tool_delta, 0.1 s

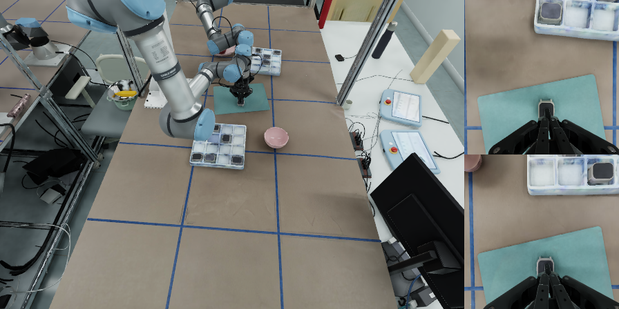R 63 960 1053, 0 100 0, -100 0 8, 0. L 78 960 1169, 0 100 0, 100 0 -7, 1. Camera 995, 1 82 57, 100 -2 0

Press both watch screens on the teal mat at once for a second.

R508499455500500500540 L509500456500500500539
